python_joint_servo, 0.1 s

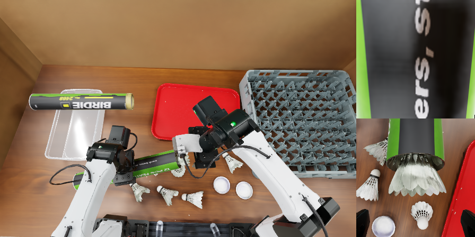R joints 36 99 100 -81 -19 -64, 246 1 237, -8 37 -93, 98 19 -1, 83. L joints -2 75 54 -69 3 -104, 201 227 123, -1 -6 -100, 98 19 -2, 67. Camera 75 54 891, 41 0 -91, 3 -100 1
right.servo_j([0.622, 1.733, 1.750, -1.410, -0.337, -1.112])
right.gripper.move(0.083)
left.servo_j([-0.040, 1.308, 0.938, -1.204, 0.052, -1.814])
left.gripper.move(0.067)

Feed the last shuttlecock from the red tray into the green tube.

right.servo_j([0.617, 1.729, 1.712, -1.386, -0.343, -1.116])
right.gripper.move(0.043)
left.gripper.move(0.026)
